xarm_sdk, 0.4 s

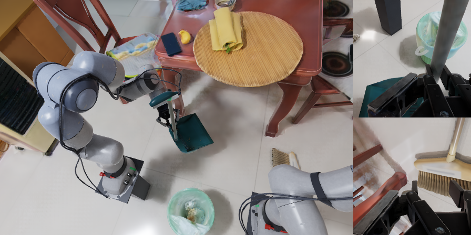R 277 -691 224, 60 38 -70, -78 10 -61, 50. L 254 148 499, -56 -52 -65, -70 71 5, 19. Camera -182 -162 1498, 43 27 -86, 30 -94 -15
right.set_servo_cartesian([277.5, -691.3, 224.5, -139.0, 21.1, -80.2])
right.set_gripper_position(481)
left.set_servo_cartesian([254.2, 148.3, 499.5, 176.0, -49.6, -132.0])
left.set_gripper_position(180)

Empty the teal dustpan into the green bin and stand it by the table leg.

right.set_servo_cartesian([277.4, -691.2, 224.6, -139.0, 21.1, -80.2])
right.set_gripper_position(479)
left.set_servo_cartesian([284.1, 233.3, 359.1, 178.5, -57.4, -117.9])
left.set_gripper_position(0)
